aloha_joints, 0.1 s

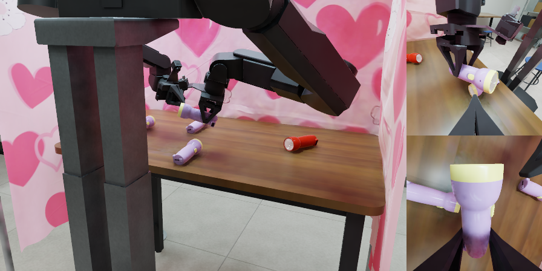R joints -53 21 72 -99 -42 38 72, 371 18 112, 17 32 -93, 92 29 27, 35. L joints 75 -31 -106 64 9 -69 62, 394 112 140, -52 -79 -32, -85 52 10, 0. Camera -569 -399 377, 87 40 -30, 42 -91 0
[1.317, -0.543, -1.851, 1.119, 0.161, -1.204, 1.079, 0.00, -0.919, 0.374, 1.248, -1.731, -0.739, 0.671, 1.265, 0.35]

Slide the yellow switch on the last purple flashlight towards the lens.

[1.327, -0.549, -1.856, 1.115, 0.153, -1.213, 1.086, 0.00, -0.802, 0.404, 1.184, -1.859, -0.761, 0.409, 1.362, 0.20]
